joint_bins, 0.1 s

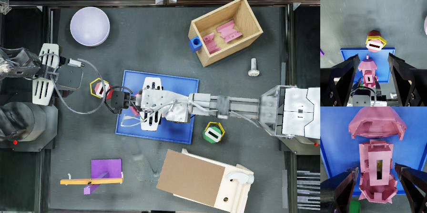R joints -6 33 -19 0 74 0, 54 32 72, 1 1 -100, 100 -9 0, 57. L joints 38 -31 40 -12 70 48, 113 264 182, -4 -26 -96, 99 -14 0, 46. Camera 0 -8 853, 7 3 -100, 1 -100 -3

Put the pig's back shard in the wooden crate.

128 128 128 128 128 128 246 128 128 128 128 128 128 192
